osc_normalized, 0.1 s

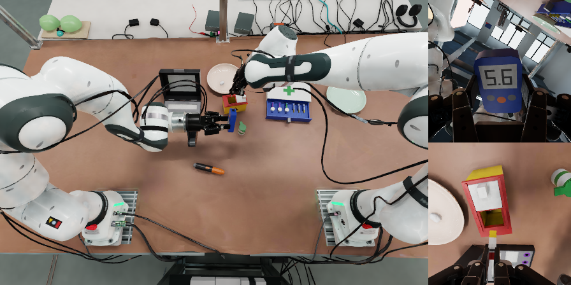R 504 -33 162, 1 42 -91, -100 3 0, 10. L 331 -8 197, -2 -100 0, 87 -2 -50, 56. Camera -11 32 940, 33 2 -95, -1 -100 -3

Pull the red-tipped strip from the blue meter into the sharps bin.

[0.000, 0.000, 0.000, 0.000, 0.000, 0.000, 1.00, 0.000, 0.000, 0.000, 0.000, 0.000, 0.000, 0.69]
